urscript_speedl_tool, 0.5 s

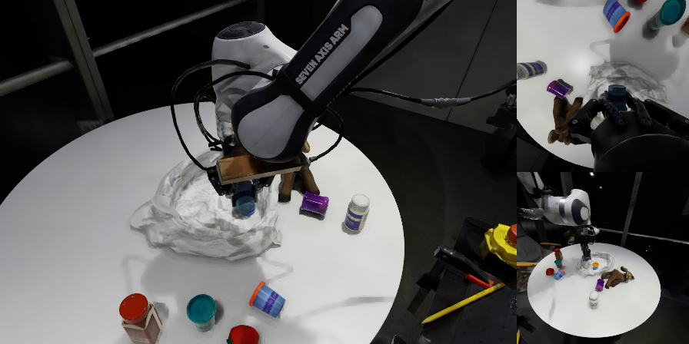R -30 491 483, -1 100 3, -96 0 -27, 42. Camera 608, 0 65 76, 100 0 0

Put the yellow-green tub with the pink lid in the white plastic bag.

speedl(in_tool([-0.040, 0.043, 0.015, 0.00, 0.01, 0.08]), a=5)
rq_move(250)
